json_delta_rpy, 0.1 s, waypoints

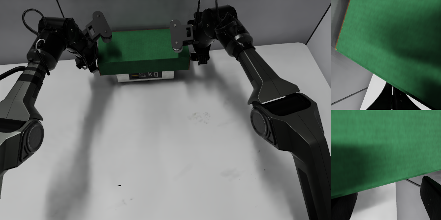R 601 -150 107, 50 17 -85, 86 -1 51, 66. L 610 145 95, 50 -15 -85, -83 -35 -43, 0. Camera 12 -8 677, 54 -6 -84, -10 -99 0

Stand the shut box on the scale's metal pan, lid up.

{"right": {"position": {"x": -4.3, "y": 27.2, "z": 4.8}, "rotation": {"roll": 3.4, "pitch": -1.5, "yaw": 1.9}}, "left": {"position": {"x": -8.2, "y": -27.0, "z": 11.1}, "rotation": {"roll": -2.2, "pitch": -0.4, "yaw": -2.2}}}
